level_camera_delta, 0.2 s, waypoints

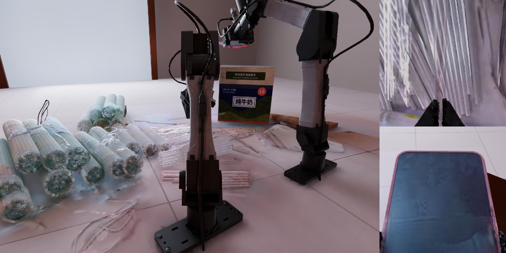R 193 -8 1065, -19 50 85, 97 -5 24, 80. L -2 273 885, -16 95 28, 39 33 -86, 6. Camera 383, 0 34 94, 100 0 0

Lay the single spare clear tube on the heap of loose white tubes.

R532492534505521505459 L484504530511492504494
